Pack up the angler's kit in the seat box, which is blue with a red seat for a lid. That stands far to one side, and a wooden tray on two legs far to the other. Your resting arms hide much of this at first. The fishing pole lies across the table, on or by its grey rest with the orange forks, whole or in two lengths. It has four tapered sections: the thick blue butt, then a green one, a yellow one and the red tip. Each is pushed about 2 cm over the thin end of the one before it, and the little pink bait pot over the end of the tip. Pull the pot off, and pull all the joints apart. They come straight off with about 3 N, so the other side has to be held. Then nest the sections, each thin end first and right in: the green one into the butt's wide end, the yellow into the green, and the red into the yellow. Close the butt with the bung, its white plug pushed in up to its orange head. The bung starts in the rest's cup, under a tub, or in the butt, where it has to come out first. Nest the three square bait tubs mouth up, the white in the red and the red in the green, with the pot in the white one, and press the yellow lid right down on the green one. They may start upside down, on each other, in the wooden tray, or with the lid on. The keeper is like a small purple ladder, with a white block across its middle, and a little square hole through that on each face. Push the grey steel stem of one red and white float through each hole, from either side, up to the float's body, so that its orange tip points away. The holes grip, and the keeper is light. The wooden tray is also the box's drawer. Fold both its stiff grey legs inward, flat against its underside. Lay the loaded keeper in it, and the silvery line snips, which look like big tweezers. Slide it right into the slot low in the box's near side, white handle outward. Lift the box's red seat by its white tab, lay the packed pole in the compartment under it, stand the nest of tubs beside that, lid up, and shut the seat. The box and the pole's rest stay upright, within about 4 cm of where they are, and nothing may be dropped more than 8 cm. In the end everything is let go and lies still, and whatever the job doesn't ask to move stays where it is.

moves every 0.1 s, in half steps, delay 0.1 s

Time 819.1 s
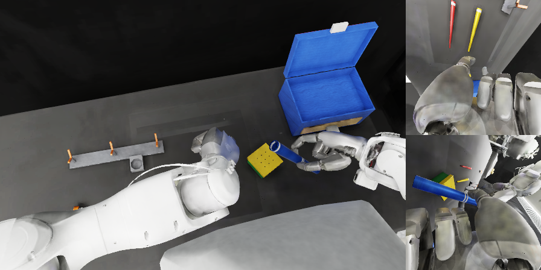C567 R563684313422556471508463407020e635626234 L506682315477594525530483594033e432617247

R507496505 L417586488482454456500e465558418
R500500500 L419584488484456458500e473554419
L423584485483458460500
L443562489488468469500
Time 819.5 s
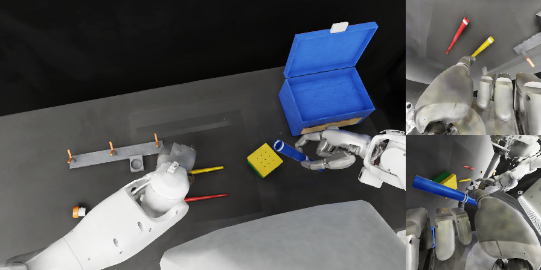C567 R565683313423557472508465407020e637623235 L487702312509599507488494599033e425628231

L461540492492478480500
L480518498496490491500
L494504499
hold
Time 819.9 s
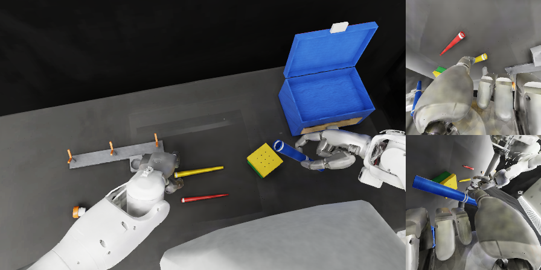C567 R565683313423558472508465407020e637623235 L482707311517598504478500598033e424630227

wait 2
L500512510500504500500
L501524516500510500500
L504530511500508500492
L501532504500502500492
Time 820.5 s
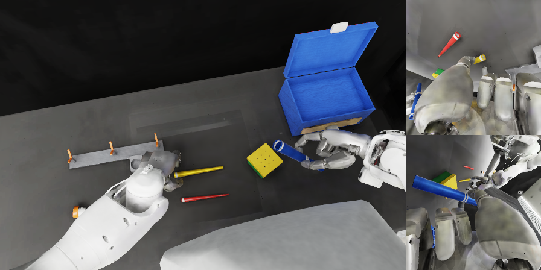C567 R565683313423558472508465407020e637623235 L482711313517599503482500598032e425630228

L502524500
L502518500
L502510500500500500474
L502502498500500500473
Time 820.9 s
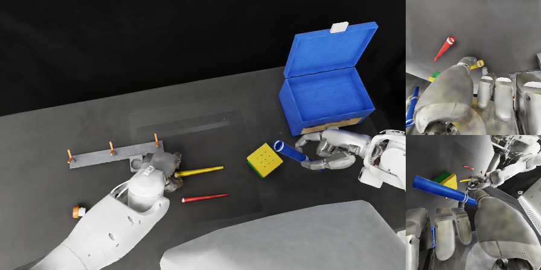C567 R565683313423558472508465407020e637623235 L482715314517598503483500599021e428632229

L500500498500500500489
L500500500500500500489
L500500500500500500489
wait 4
R483506493495500505490 L500478500
R468510488492502511490 L502454500502500502490
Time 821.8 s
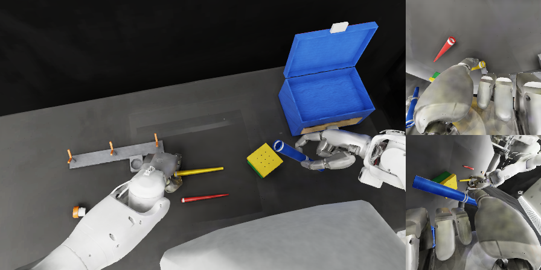C567 R564684313423557472508464407020e636624235 L483715313517598503483500599014e427631229

R441514480486506520490 L507424507507512516490
R421520474481506525490 L517402509511526529490
R416522471480506527490 L522388514515534538490
R418520474480506527490 L526384515516538542490
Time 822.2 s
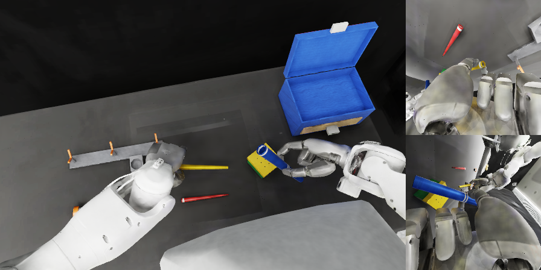C567 R551688308414542469510455411020e631632234 L486697314503600507497493600014e423625232

R439516480486504520490 L528380516518538542490
R458508486491504515490e483518503 L528380516518538542490
R481502494496502507490e495504505 L529380516518540542490e506444544
R496500501 L532378514518540542490e509428549
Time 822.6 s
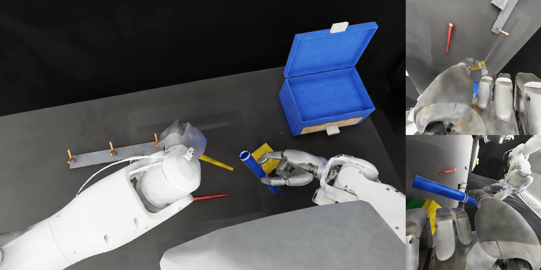C567 R540691304409527469514449415020e626639233 L492672317475594523530485594014e422613241

L530384512516538542490
L529384516519538540490
L522412512514528531490e517396536
L515440509510518520490e517406526
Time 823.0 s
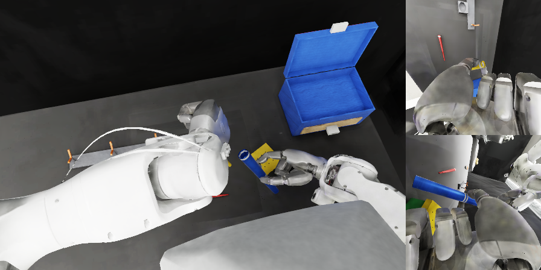C567 R539691304409527469514449415020e625639233 L498649319458580543559488580014e425596250

L507468505506510509490
L502490500
hold
hold
